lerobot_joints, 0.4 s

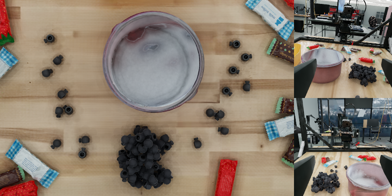R joints 4 5 2 9 2 0, -11 -221 216, -3 99 9, 100 3 -1, 80. L joints -14 6 0 4 -17 -6, -13 221 185, 4 -100 -2, -99 -4 9, 80. Camera 2 -1 713, 2 -1 -100, 0 -100 1
{"right_j1.pos": 3.8, "right_j2.pos": 4.7, "right_j3.pos": 1.6, "right_j4.pos": 8.9, "right_j5.pos": 2.3, "right_j6.pos": 0.2, "right_grip.pos": 100, "left_j1.pos": -14.2, "left_j2.pos": 5.7, "left_j3.pos": 0.0, "left_j4.pos": 4.1, "left_j5.pos": -16.5, "left_j6.pos": -6.1, "left_grip.pos": 100}

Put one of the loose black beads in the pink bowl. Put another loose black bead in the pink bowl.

{"right_j1.pos": 11.5, "right_j2.pos": 13.1, "right_j3.pos": 2.7, "right_j4.pos": 11.4, "right_j5.pos": 11.9, "right_j6.pos": 1.8, "right_grip.pos": 100, "left_j1.pos": -21.7, "left_j2.pos": 17.7, "left_j3.pos": 1.9, "left_j4.pos": 8.8, "left_j5.pos": -26.1, "left_j6.pos": -9.9, "left_grip.pos": 100}
